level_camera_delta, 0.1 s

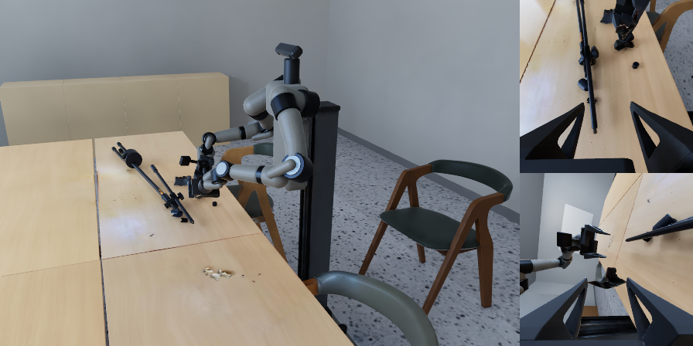R -241 686 1841, 9 16 -98, -34 93 13, 62. L -236 703 1676, -32 66 68, 94 12 32, 73. Base. Camera 832, 0 34 94, 100 0 0

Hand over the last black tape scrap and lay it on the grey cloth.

R489504526512503507497 L486512502486501493501 B500500500
